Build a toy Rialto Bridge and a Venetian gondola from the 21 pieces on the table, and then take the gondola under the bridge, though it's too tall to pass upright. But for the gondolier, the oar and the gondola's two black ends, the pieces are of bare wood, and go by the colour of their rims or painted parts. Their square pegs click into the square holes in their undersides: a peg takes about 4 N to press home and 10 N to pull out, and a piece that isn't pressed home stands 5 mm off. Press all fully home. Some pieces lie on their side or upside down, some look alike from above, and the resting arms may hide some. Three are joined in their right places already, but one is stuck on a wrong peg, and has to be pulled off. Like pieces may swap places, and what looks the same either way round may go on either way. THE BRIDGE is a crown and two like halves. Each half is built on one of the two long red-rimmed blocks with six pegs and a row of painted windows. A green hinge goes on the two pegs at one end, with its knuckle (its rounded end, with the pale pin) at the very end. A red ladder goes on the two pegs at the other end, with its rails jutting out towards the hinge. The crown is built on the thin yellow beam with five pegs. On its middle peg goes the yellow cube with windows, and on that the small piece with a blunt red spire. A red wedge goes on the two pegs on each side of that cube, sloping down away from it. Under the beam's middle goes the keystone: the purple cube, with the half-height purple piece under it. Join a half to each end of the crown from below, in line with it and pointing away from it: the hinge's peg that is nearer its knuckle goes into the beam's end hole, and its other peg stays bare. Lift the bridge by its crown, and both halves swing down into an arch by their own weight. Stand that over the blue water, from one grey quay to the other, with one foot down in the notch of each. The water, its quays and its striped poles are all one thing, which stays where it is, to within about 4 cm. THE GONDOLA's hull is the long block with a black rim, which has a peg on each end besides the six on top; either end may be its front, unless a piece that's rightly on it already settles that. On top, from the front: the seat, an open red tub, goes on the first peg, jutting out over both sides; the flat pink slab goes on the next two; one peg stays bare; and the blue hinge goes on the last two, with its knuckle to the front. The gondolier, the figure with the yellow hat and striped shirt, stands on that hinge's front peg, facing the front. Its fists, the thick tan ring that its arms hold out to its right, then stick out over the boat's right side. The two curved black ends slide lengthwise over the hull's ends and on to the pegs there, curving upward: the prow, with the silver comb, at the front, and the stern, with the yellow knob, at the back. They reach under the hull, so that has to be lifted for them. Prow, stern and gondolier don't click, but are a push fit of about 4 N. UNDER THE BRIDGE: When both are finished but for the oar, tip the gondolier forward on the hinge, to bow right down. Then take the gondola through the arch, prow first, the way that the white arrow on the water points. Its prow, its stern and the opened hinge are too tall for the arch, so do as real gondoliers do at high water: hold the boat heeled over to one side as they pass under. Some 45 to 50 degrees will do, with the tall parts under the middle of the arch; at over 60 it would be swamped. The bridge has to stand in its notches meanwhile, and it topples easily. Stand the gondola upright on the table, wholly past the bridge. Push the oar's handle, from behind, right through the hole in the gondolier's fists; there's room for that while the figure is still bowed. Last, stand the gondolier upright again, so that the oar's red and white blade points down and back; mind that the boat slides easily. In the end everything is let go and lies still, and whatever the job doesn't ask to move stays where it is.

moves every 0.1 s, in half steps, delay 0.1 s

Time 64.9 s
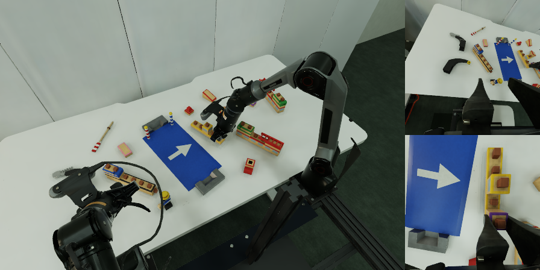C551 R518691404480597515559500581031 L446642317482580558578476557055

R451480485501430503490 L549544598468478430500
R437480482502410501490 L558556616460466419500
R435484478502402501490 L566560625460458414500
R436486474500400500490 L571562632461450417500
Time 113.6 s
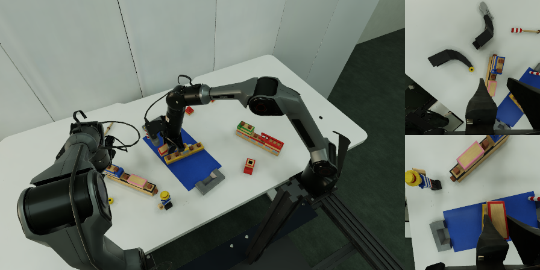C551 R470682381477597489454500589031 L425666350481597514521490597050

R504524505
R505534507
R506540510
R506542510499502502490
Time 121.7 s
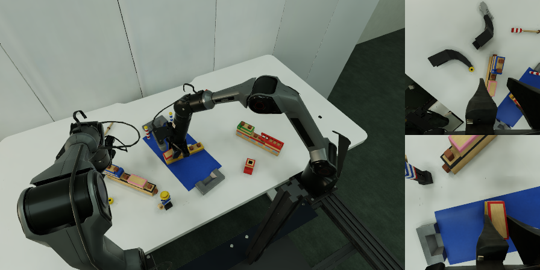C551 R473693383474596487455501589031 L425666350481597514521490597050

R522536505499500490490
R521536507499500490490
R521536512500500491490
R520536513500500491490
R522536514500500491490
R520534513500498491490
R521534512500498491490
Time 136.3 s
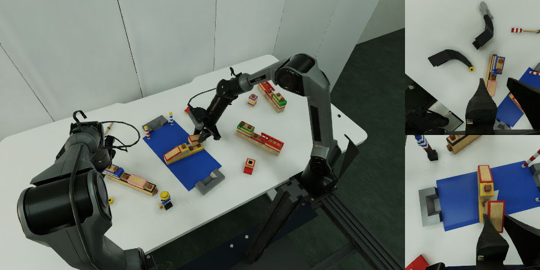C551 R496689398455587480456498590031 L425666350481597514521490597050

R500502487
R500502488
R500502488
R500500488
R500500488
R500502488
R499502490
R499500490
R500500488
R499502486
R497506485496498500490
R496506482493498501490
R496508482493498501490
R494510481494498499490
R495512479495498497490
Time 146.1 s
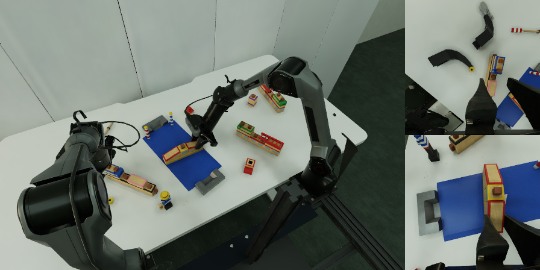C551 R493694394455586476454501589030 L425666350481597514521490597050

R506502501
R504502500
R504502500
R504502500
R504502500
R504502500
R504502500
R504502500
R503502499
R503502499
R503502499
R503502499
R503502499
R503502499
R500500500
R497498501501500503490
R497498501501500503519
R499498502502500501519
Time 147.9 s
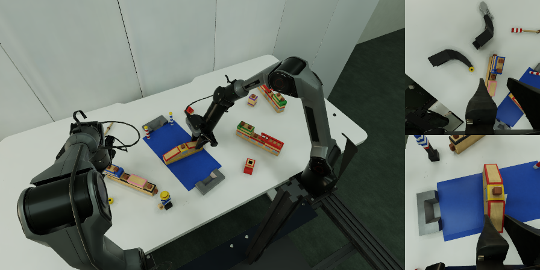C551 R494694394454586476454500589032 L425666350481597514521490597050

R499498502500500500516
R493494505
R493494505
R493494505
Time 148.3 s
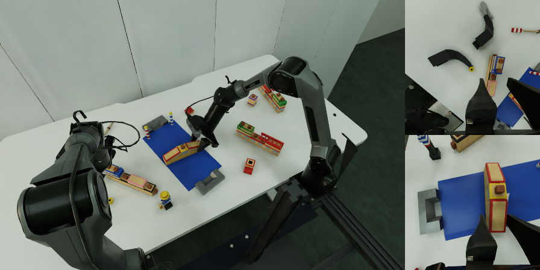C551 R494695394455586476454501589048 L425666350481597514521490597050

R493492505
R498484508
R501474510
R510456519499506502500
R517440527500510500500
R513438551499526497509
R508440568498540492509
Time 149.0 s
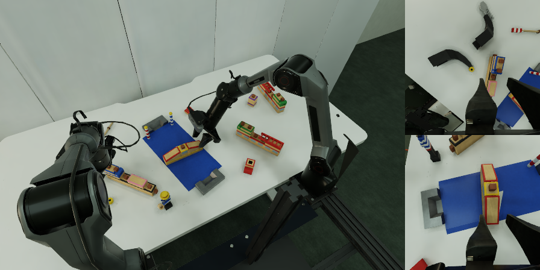C551 R497690397455586478457501590050 L425666350481597514521490597050

R492454594497562489505
R480466612499576486500
R473476620499584486500
R471486623498588483500
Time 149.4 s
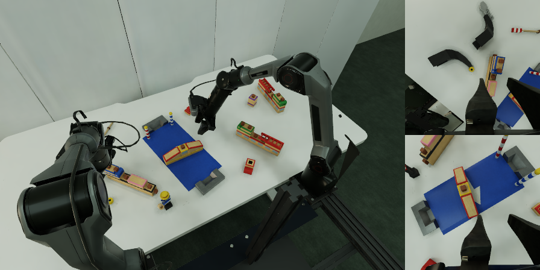C551 R496684411457590491489505599057 L425666350481597514521490597050

R471492623496590482500
R473492624496592482500
R477496613496586482500
R477498604497580485500
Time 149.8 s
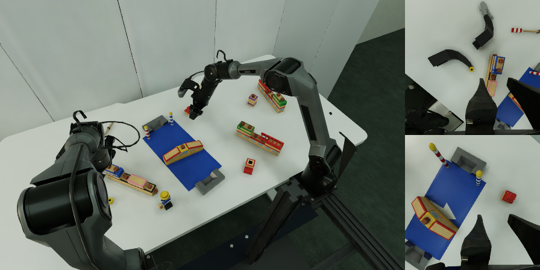C551 R492685434470595510544504590057 L425666350481597514521490597050

R481504581500562488500
R484506559500546491500
R487508532500526496500
R489504517501512498500
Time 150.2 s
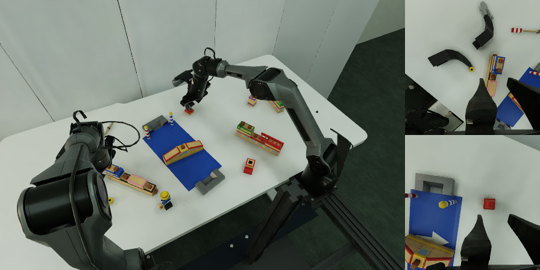C551 R490688445481597517568501573057 L425666350481597514521490597050

R490496506
R488490505
R489486503
R489486503
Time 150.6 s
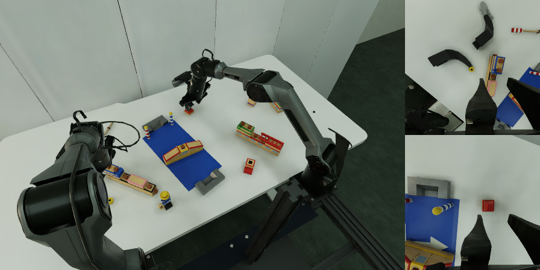C551 R490689446482597517569501572057 L425666350481597514521490597050

R489488503
R489486503
R489486503
R489486503
R489486503
R489486503
R490488501
R490488501
R492490502
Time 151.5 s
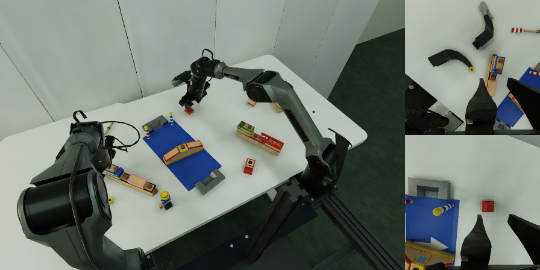C551 R490689446482597517569501572057 L425666350481597514521490597050

R491490500
R491490500
R491490500
R491490500
R491490500
R491490500
R491490500
R493492501
R495494502
R497494501
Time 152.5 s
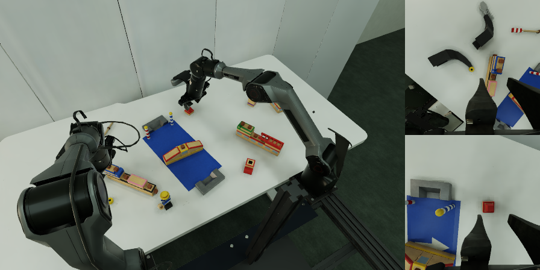C551 R489688446481597518569500572057 L425666350481597514521490597050

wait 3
R500506500
R499512502
R497526505
R493540508
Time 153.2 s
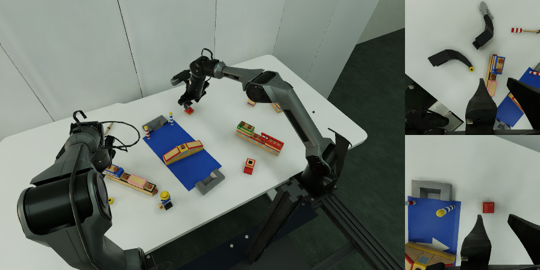C551 R488688446481597518569500572057 L425666350481597514521490597050

R489552512
R487556516
R487548516
R490540515
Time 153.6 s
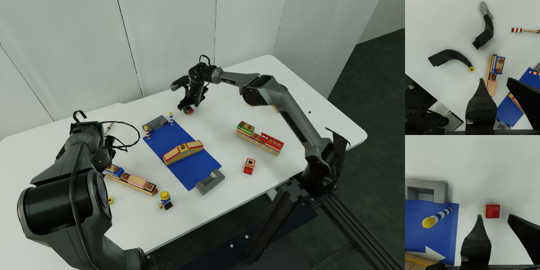C551 R487696447482597517569500572057 L425666350481597514521490597050

R493524512
R494514511
R496506511501500503460
R497504510501500503460
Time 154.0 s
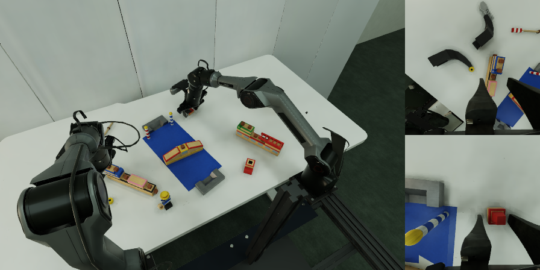C551 R486700447482597517569500572050 L425666350481597514521490597050

R500502509502500501460
R502504505500500500470
R502504505500500500470
R504504505500500500470
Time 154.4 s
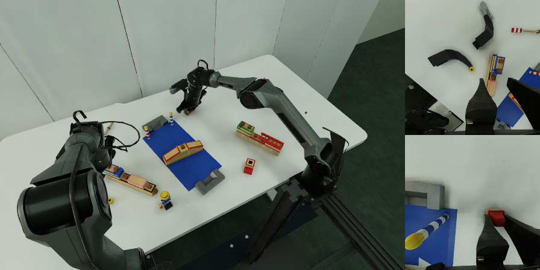C551 R485700448481597518569500572030 L425666350481597514521490597050

R506496501
R505486498
R504472480500486500490
R502458458500472500490
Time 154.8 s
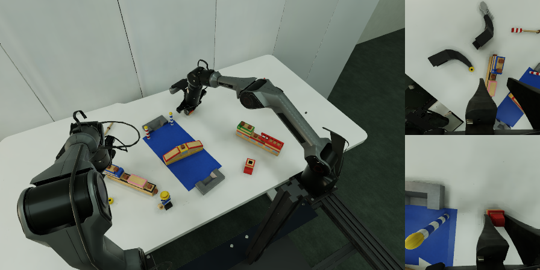C551 R486700448481597517569500573030 L425666350481597514521490597050

R496448420502448501490
R486442392503430504490
R482446367502414505490
R480448352502404505490
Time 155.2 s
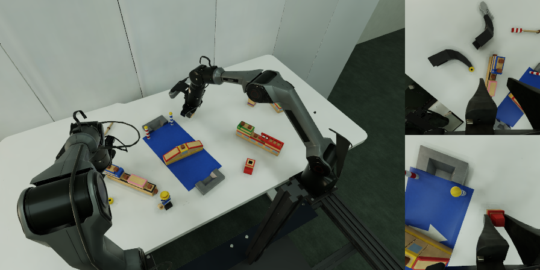C551 R487691432478597510539500592030 L425666350481597514521490597050

R481452346500400504490
R485454344500398504490
R487460354500408504490
R492468364499416502490
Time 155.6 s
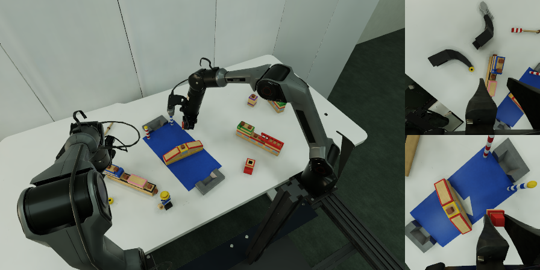C551 R484683407475597496484500599030 L425666350481597514521490597050

R495482392499438502490
R496494416497454501490
R498502449497474501490
R500506470497488501490
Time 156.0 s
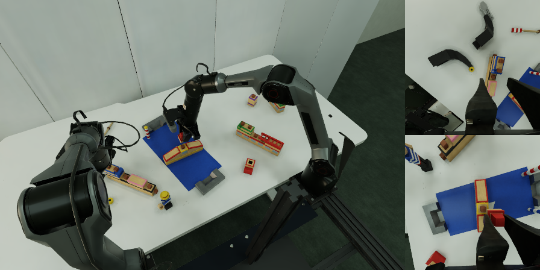C551 R483682392477597489456500590030 L425666350481597514521490597050

R501504485
R500500491
R498498495
R498498495
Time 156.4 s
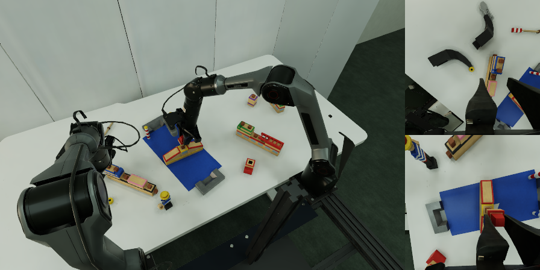C551 R484682391478597488454500589030 L425666350481597514521490597050

R498498495
R498498495
R498498495
R498496495
R497496496
R496496498
R496498500
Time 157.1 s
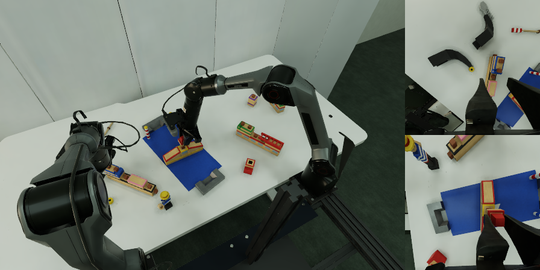C551 R484682391478597488454501589030 L425666350481597514521490597050

hold
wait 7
R499504497
R498508495
R500510491
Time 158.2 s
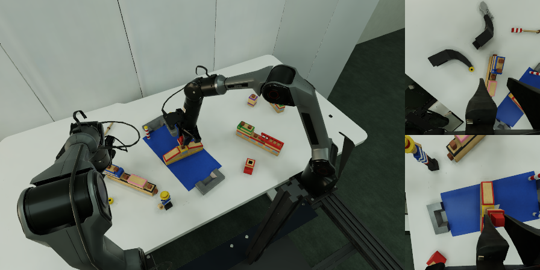C551 R483682391477596488454500589030 L425666350481597514521490597050

R504516489
R505514491
R503508495
R504506497
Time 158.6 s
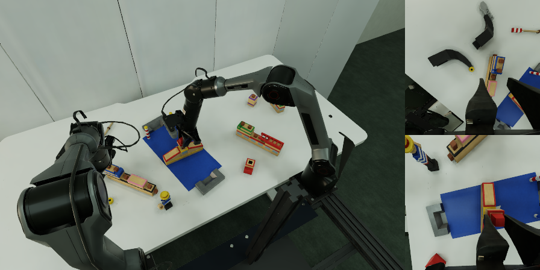C551 R483683390476596488454500589030 L425666350481597514521490597050

R504506497
R505506496
R504506497
R504506497
R504506497
R504506497
R504506497
R504506497
R504506497
R504506497
R504504497
R503504499
R503504499
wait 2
R500506500
R501508498
R503512499
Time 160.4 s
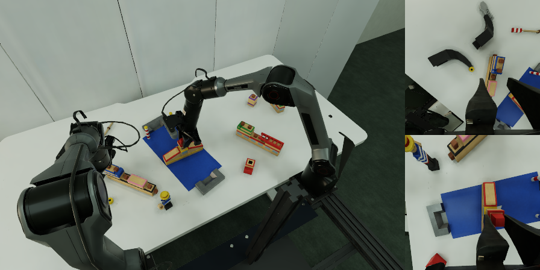C551 R483684389477596488454500589030 L425666350481597514521490597050

R504516497
R505520498496500498490
R506522497497500496490
R505518498
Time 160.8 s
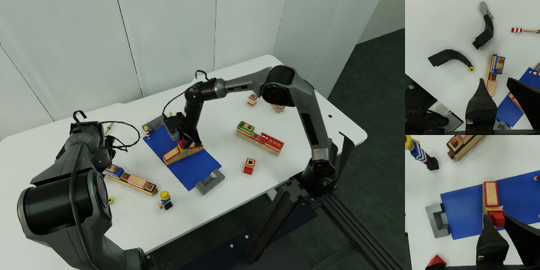C551 R483685389476596487454500589030 L425666350481597514521490597050

R505518498
R504514497
R499508497
R498508499
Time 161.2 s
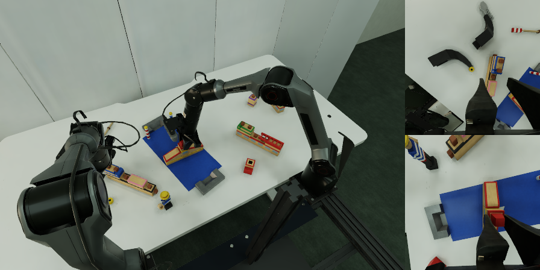C551 R483687389477596487454501589030 L425666350481597514521490597050

R498506499
R504516497
R509524496498498495490
R521540495497498489490
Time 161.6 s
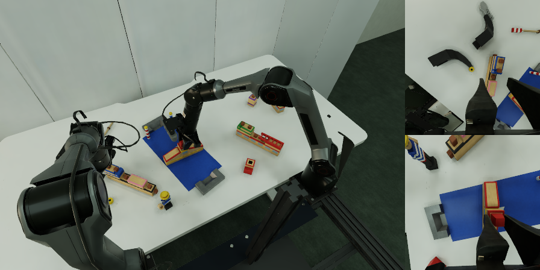C551 R483687389477596487454501589030 L425666350481597514521490597050

R531556494496498486490
R542570489494496481490
R553578486493496476490
R559582484492494473490
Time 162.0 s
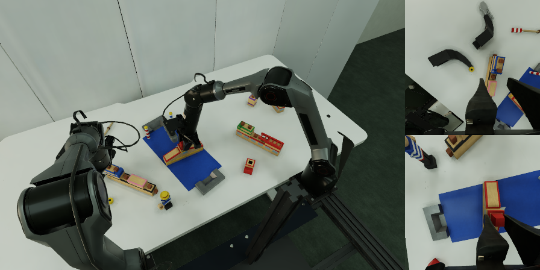C551 R483688389477596487454501589030 L425666350481597514521490597050

R561586483492494473490
R560584482492496473490
R557582483492496473490
R549572486492496477490
R540560490494498481490
R523538495497498489490
R506516501497500496490
R502508501498500499490
R498500504499500502490
R498502504
R500504504
R500504504
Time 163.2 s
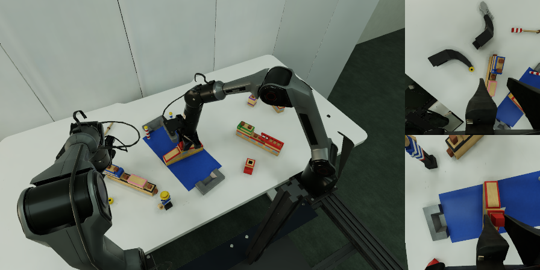C551 R483688388477596487454501589030 L425666350481597514521490597050

R500504504
R500504504
R500504504
R500502504
R501502503
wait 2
R501502503
R501504503
R501502503
R501502503
R503504504
R503502504
R503502504
R503504504
R503504504
R503504504
R503502504
R503502504
R503502504
R503502504
R505502503
R502500501
R498498499499500502490
R498498499499500502519
R498498499500500500519
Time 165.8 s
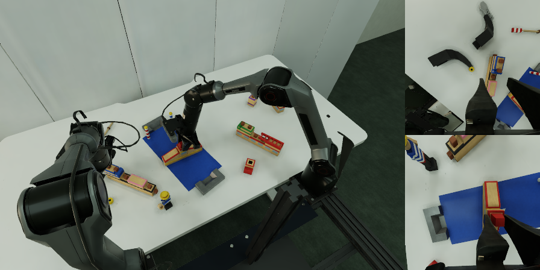C551 R482688388476596486454501589031 L425666350481597514521490597050

R500498500500500500516
R498496499
R498492499
R497492501
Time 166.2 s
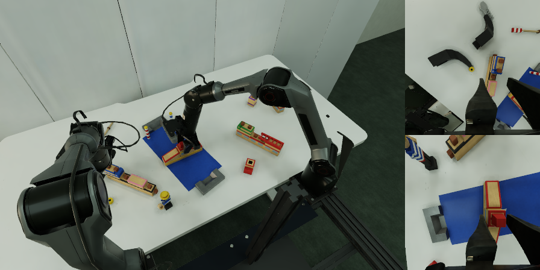C551 R482689388476596486454502589048 L425666350481597514521490597050

R497492501
R502482501
R504472502
R517454502503498499500
R526438503506496497500
R557440492518488487509
R586452481528480479509
R618480460541468463500
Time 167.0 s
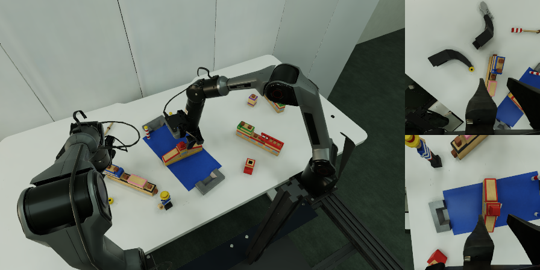C551 R487682389479597490451498587054 L425666350481597514521490597050

R635502444552458455500
R649516440560452448500
R654520443563450448500
R652520446565450449500
